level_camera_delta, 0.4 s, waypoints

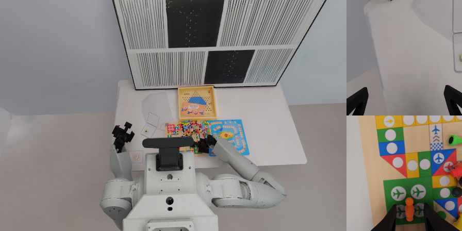R 170 1404 437, -31 95 1, 4 0 100, 33. L -353 1250 533, -2 63 78, 86 41 -31, 89. Camera 1420, -1 89 46, 100 2 0

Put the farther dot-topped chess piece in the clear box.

R500500500500499500471 L500500499500500500499
